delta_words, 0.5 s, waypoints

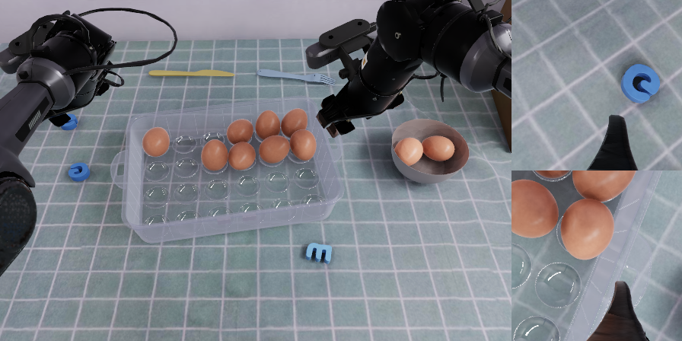R 131 442 435, -11 94 33, 86 -8 50, 56. L -315 472 504, -47 80 38, 59 -4 81, 55. Camera 543, -1 79 61, 100 2 0

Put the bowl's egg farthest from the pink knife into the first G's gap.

R right 74 up 8 near 14 tipnear 14 cw 55 tipleft 23 close 1 L tipaway 0 close 1
